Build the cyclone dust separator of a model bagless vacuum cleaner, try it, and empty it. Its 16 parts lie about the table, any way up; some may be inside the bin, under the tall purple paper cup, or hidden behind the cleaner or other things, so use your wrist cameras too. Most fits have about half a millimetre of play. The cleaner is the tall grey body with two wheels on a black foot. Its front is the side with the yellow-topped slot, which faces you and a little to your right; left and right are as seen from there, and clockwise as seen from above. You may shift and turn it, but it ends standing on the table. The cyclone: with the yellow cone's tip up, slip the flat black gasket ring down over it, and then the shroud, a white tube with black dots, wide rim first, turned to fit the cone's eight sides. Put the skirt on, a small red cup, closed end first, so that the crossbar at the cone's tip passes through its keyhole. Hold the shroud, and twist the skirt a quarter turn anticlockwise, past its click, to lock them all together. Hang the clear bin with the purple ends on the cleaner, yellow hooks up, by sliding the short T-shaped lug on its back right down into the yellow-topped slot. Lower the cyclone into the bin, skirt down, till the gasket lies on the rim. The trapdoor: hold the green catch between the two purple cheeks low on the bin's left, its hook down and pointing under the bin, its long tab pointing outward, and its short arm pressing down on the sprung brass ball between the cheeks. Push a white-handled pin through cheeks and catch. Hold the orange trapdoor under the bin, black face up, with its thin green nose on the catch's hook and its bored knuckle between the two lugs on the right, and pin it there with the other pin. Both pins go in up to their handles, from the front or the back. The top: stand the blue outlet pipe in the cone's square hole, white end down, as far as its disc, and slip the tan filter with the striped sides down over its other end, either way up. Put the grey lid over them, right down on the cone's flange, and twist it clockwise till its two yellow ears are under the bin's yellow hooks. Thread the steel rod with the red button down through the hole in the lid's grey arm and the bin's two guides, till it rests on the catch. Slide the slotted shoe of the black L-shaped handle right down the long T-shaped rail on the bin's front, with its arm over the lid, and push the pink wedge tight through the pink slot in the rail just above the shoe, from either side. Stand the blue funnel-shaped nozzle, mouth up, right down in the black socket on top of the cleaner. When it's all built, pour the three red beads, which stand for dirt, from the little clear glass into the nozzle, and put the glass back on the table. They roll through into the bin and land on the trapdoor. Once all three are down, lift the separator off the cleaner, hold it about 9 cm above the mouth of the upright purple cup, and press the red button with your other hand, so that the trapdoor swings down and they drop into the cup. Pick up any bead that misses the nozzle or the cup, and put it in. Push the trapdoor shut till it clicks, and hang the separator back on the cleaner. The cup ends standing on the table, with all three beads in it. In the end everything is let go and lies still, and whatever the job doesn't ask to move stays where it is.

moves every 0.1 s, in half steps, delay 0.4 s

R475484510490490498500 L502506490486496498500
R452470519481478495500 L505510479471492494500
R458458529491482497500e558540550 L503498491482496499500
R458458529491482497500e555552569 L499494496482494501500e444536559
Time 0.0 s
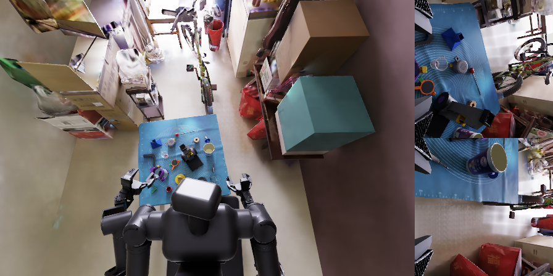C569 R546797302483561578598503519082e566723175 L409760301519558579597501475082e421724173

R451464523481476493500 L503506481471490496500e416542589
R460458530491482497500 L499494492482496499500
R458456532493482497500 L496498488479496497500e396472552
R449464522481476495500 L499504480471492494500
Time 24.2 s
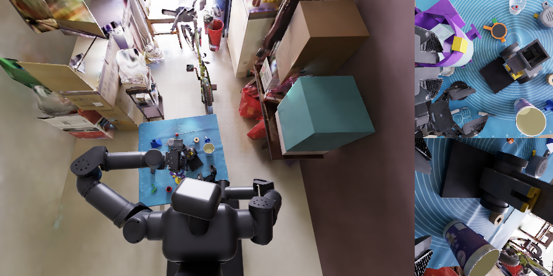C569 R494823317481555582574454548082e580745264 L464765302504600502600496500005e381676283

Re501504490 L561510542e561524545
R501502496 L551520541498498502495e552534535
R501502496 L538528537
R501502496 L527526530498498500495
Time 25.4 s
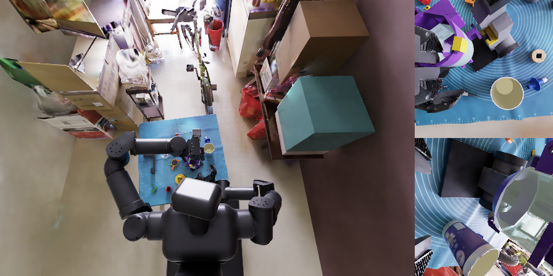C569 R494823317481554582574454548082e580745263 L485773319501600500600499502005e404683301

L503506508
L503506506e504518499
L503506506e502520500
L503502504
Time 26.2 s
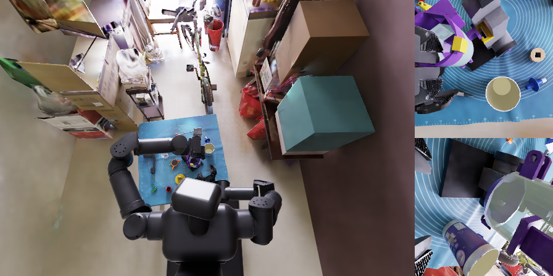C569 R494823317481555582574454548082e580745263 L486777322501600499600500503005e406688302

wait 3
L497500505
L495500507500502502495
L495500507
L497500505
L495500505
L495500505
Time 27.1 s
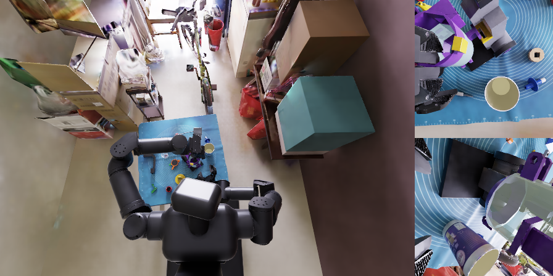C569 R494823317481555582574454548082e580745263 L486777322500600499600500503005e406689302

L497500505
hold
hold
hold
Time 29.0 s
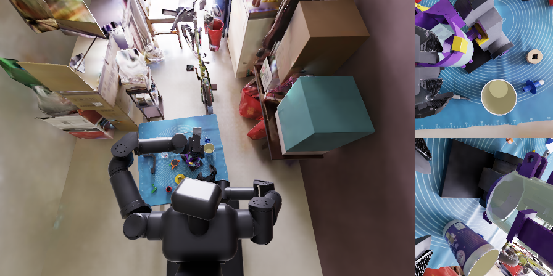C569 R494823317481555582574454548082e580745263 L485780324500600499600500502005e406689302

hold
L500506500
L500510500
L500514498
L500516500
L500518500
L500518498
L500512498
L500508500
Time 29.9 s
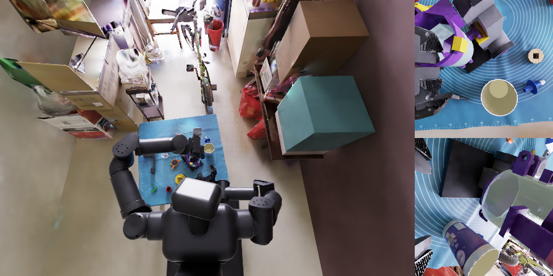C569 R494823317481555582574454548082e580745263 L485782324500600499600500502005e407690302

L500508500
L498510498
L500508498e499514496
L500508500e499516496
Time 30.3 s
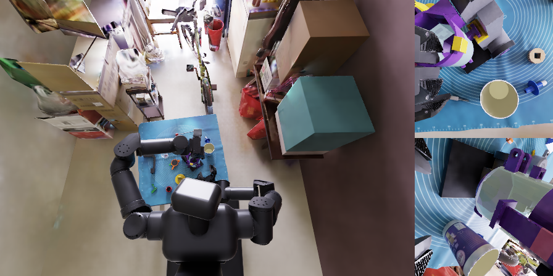C569 R494823317481555582574454548082e580745263 L485785324500600499600500502005e407692302

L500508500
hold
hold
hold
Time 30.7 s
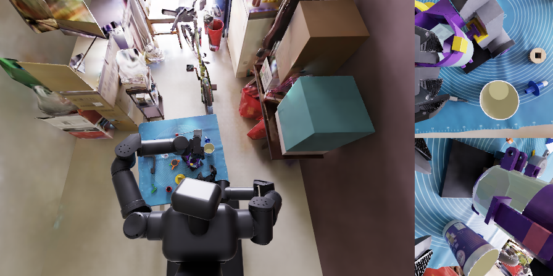C569 R494823317481555582574454548082e580745263 L485787324500600499600500502005e407693302

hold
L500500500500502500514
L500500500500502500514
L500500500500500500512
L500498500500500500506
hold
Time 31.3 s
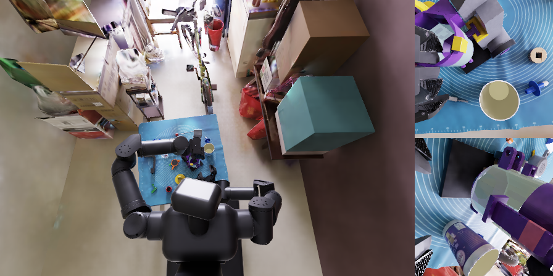C569 R494823317481555582574454548082e580745263 L485787324500600499600500502006e407694301

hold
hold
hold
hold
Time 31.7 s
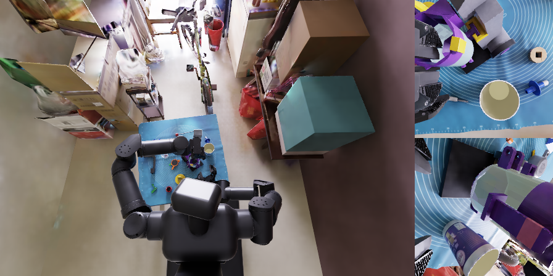C569 R494823317481555582574454548082e581745263 L485787324500600499600500501017e407694301

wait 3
R529490502 L500490500
R557480504 L500478500
R559478505 L500474502
R553474504 L500468502
R557472506 L500462502
R557474506 L501462504
R553472506 L501466492502504500500
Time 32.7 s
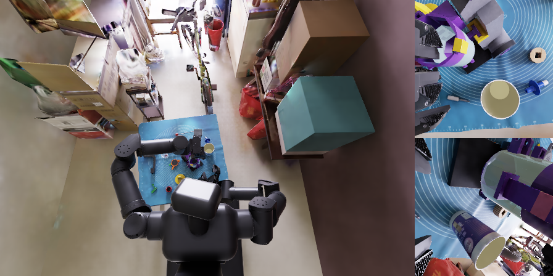C569 R502821317482555582574453548082e587741262 L485784323500600499600500501018e407693301

R557472506 L501468480502508500500
R557474506 L503472477502508500500
R555474504 L502474461502514500508
R559474505 L503474441502520498508
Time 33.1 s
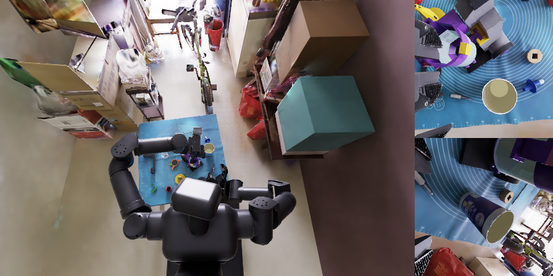C569 R514816318482555581574453548082e598734261 L485777323500600499600500501018e406690301

R557474506 L505478441504522497506
R551476505 L506502445504522499523e500484500
R549476505 L505524441502524500521e509490505
R550478507 L503534441502522502516
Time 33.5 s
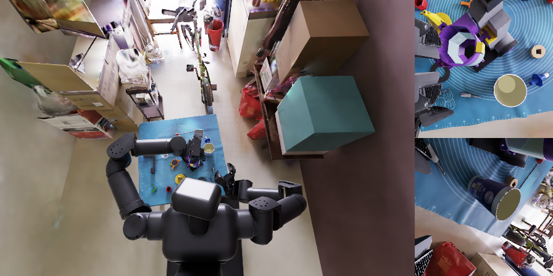C569 R527811318481555581574454548082e608725258 L485772316500600500600500492021e404687301

R543480506 L504544447502520502537
R535482503 L506556448500520500533
R533484503 L505560449498520500524
R519490503 L503562453498520500517e526516510
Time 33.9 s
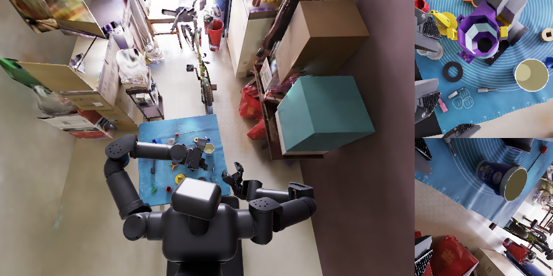C569 R539807319481555581574454548082e615716254 L486773304501600502597500476041e403686300

R505496503 L504566457498518500509e530516510
R494498503 L500564462500518502505
R496498503 L501568467498516502500
R496498503 L503570469498518502500
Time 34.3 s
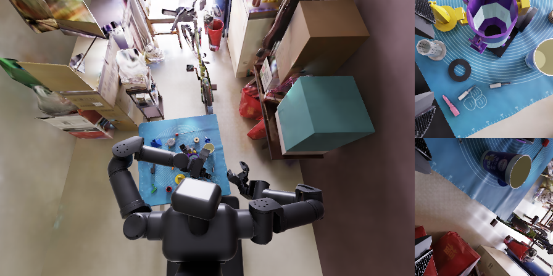C569 R547804319481555581574454548082e619709252 L488783295502600503593499463075e406690301

R496498503 L502570473498518502500
R496498503 L501572480498518502500
R496498503 L501576490498516502500
R496498503 L501574492498516502500
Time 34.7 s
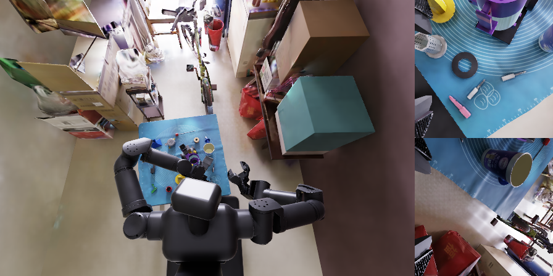C569 R547804319481555581574454548082e619709251 L488796288502600503587500451082e412695303

L498568500498516502500
L499556506500514502500e517536493
L498546510500510502500e511534490
L503538504498508500500
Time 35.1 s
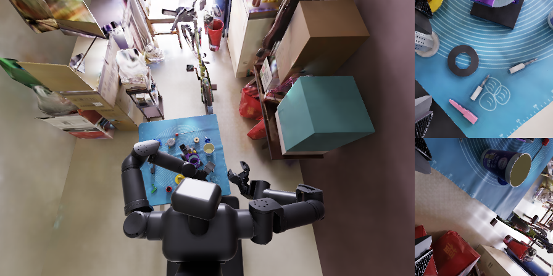C569 R547804319481555582574454548082e619709251 L489810285501600502581500441082e418701303

L503522504
L501516504500504500500
L499518506500504500500e501520492
L499518506500504502500e499522490
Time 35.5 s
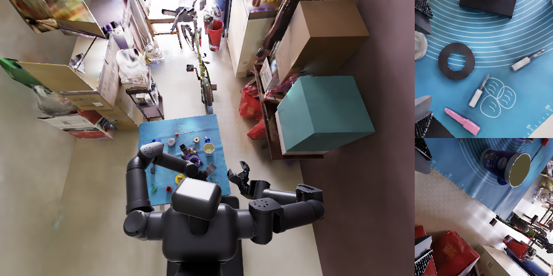C569 R547804320481555582574454548082e619709251 L489821287500600501575501434082e422707303

L501516504
L503512506500504500500
L503510504
L501510504e497516492
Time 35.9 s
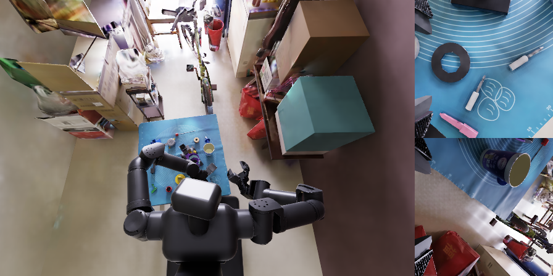C569 R547804320481555582574454548082e619709251 L489824288500600501573501432082e423709302

L499512504500502500500e495518491
L500510502
L500506500
L500502500
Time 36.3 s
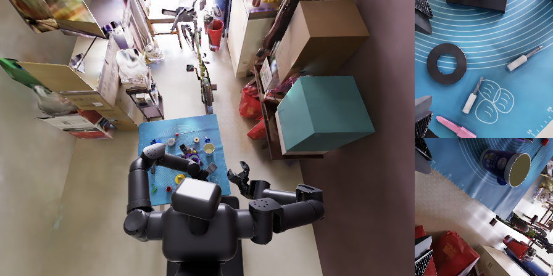C569 R547804320481555582574454548082e619709251 L489826289500600501572501430082e424711301

hold
hold
L500518500500504500500
L500532500
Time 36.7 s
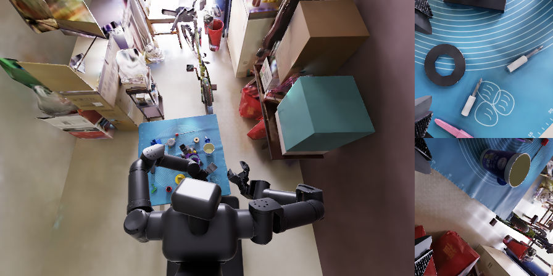C569 R547804320481555582574454548082e619709251 L489828290500600501571501430082e424713300

L497524496
L497522496498504500500
L500524498e502524488
L498524498500504500500e498530484
L501518496
L502514498
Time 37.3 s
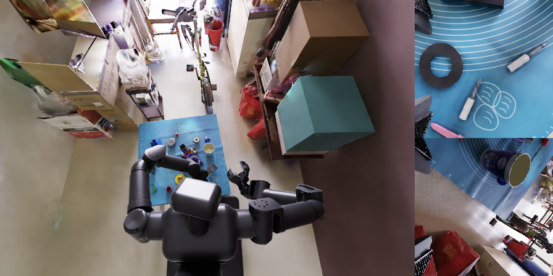C569 R547804320481555582574454548082e619709251 L489832290500600501570501429082e425715300

L502512500
L502512498
L500508498e496516488
L499510496e496520486
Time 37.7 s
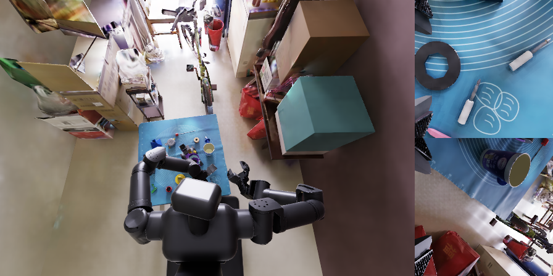C569 R547804320481555582574454548082e619709251 L489836290500600501569500427082e425719298

L502510498
L502512498
L502508500
L502502498
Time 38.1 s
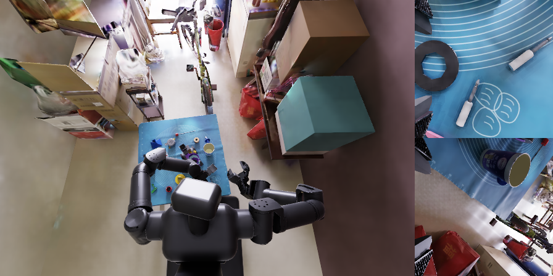C569 R547804320481555582574454548082e619709251 L489837290500600501568500427082e425721297

L500502498500502500460
L500502498500502500460
L500500498500500500460
L500502498500500500460
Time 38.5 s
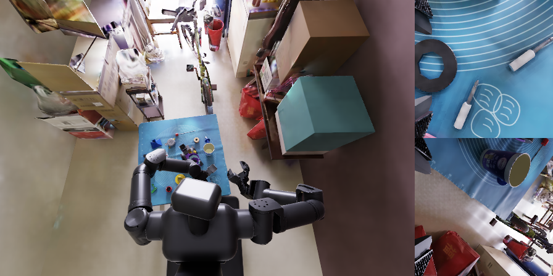C569 R547804320481555582574454548082e619709251 L489839290500600501569500427082e425722296

L500502498500500500460
L500502498500500500460
hold
hold
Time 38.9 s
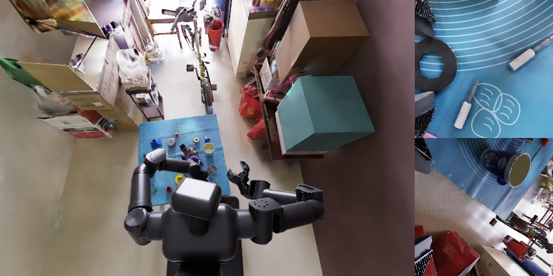C569 R547804320481555582574454548082e619709251 L489839290501600501568500427073e425722296

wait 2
L500486498
L500472498
L502464502
L503462506
L499456504500494500490
L495452505500490500490e467494495
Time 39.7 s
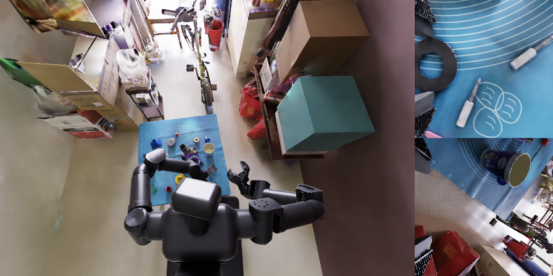C569 R547804320481555582574454548082e619709251 L489837289500600501568500427073e425722296

L471436508500478500490e433484488
L446420506500470498490
L427422513500470498490
L421428516500472500490
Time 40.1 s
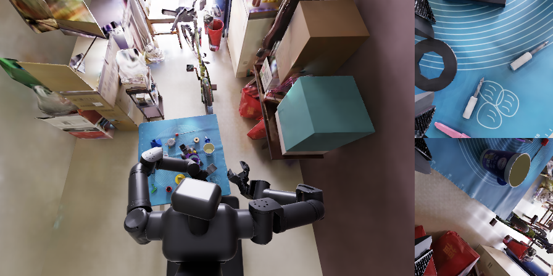C569 R547804320481555582574454548082e619709251 L488830290500600501570501429073e420718296

L425444515500476500490
L435456512502480498490
L439462511502482500490
L441470511500482500490
